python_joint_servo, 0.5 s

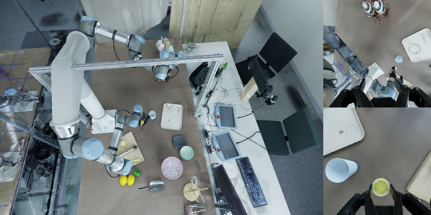R joints 27 -51 96 -94 108 105, 396 -79 84, 0 -1 -100, -58 -82 0, 57. L joints -68 -178 -51 -11 -140 -41, 598 155 510, -59 1 -80, 60 -65 -46, 88. Camera 528 -792 1770, 5 45 -89, 99 -10 0
right.servo_j([0.473, -0.883, 1.673, -1.649, 1.887, 1.835])
right.gripper.move(0.057)
left.servo_j([-1.194, -3.103, -0.894, -0.193, -2.435, -0.721])
left.gripper.move(0.088)

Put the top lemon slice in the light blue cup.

right.servo_j([0.607, -0.538, 1.398, -1.757, 1.972, 1.725])
right.gripper.move(0.046)
left.gripper.move(0.087)
